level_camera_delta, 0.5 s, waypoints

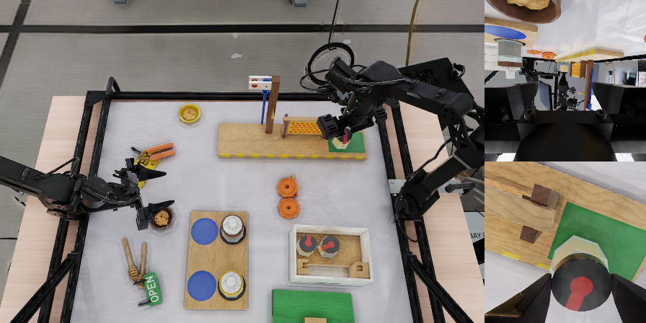R 295 897 510, -1 100 0, 94 1 33, 43. L -191 897 344, 90 31 31, -34 6 94, 80. Camera 1000, 1 90 43, 100 -1 0

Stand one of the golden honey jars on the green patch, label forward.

R499507509500502500490
